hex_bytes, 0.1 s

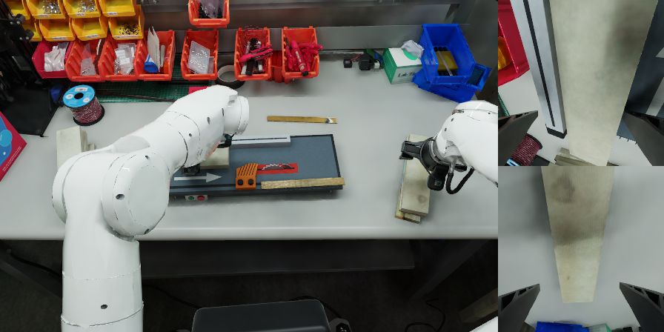R 401 776 552, 13 89 43, -96 0 30, 80. L -201 792 601, -42 85 31, 2 35 -94, 81. Camera 874, -3 82 57, 100 4 0

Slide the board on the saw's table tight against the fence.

7F68037DB8008008000008008008008047F7809000
